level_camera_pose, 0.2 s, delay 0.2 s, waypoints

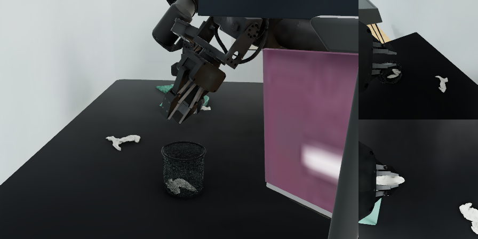R 45 360 1094, 0 100 -1, -92 1 39, 26. L -10 229 665, -55 83 -9, 62 48 61, 28. Camera 401, 0 34 94, 100 0 0
R511590523500600499408501539026 L497557416445583491562548561028

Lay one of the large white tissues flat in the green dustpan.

R506590541500600500407500538000 L498557416445583491562549561029
